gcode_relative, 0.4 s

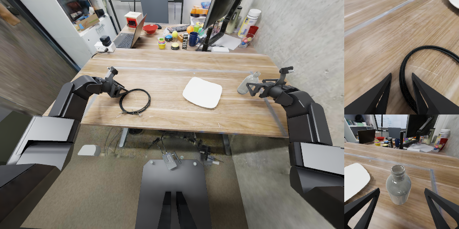R 625 -433 96, 91 24 -34, 26 -97 1, 99. L 627 304 34, 50 -50 -71, -70 -71 0, 44. Base. Camera 220 23 461, 49 0 -87, 0 -100 1

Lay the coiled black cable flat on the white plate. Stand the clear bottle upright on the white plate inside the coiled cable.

T1 G91 G1 X10.9 Y1.1 Z-4.0 A0.0 B0.0 C0.0 S99.0
T2 G91 G1 X1.1 Y2.6 Z-4.7 A0.3 B0.1 C0.2 S43.8
